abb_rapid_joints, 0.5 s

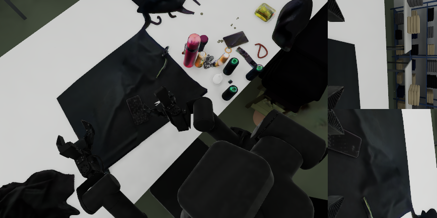R joints 9 -1 11 -137 -38 68 -49, 434 -134 148, 75 -5 -66, -11 -99 -5, 104. L joints -1 9 1 -118 8 41 -6, 582 229 207, 95 -13 -29, -14 -99 1, 108. Camera 195 31 994, 18 -18 -97, -71 -71 0
T_ROB_R: MoveAbsJ [9.2,-0.8,11.3,-137.3,-38.5,68.0,-49.5], vmax, fine, tool0;
T_ROB_R: g_MoveTo 103.6;
T_ROB_L: MoveAbsJ [-0.6,9.1,0.5,-118.1,8.2,41.2,-5.7], vmax, fine, tool0;
T_ROB_L: g_MoveTo 108.0;

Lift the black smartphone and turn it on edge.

T_ROB_R: MoveAbsJ [-10.9,-0.6,18.2,-110.0,-66.9,57.1,-79.9], vmax, fine, tool0;
T_ROB_R: g_MoveTo 101.8;
